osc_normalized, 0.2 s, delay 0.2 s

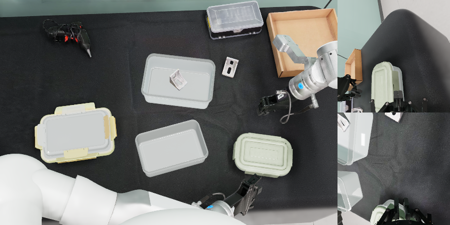R 502 -248 80, -1 41 -91, 14 -90 -41, 9. L 297 -205 83, 46 -71 -54, -65 14 -75, 0. Camera 107 14 1055, 38 -1 -93, -4 -100 0

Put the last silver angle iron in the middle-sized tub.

[0.264, 0.085, -0.022, -0.089, -0.186, -0.232, -0.05, -0.006, 0.004, 0.003, 0.000, 0.000, 0.000, 1.00]
